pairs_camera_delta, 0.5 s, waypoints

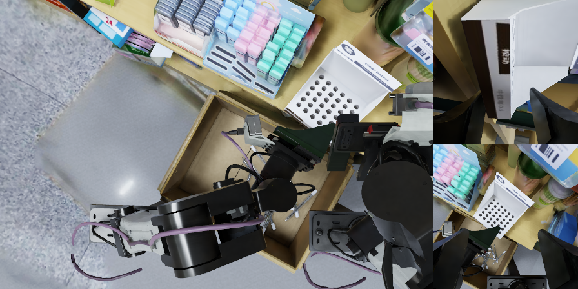R 211 -29 542, 7 -82 57, 99 0 -12, 87. L 211 -27 818, 54 -82 18, 6 -18 -98, 53. Camera 872, -9 -3 -100

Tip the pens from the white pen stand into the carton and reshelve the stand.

R: position x=+0 y=+0 z=+0 | L: position x=-25 y=+47 z=-14 rotation rx=-2.5 ry=-4.6 rz=+3.9 grip=+1
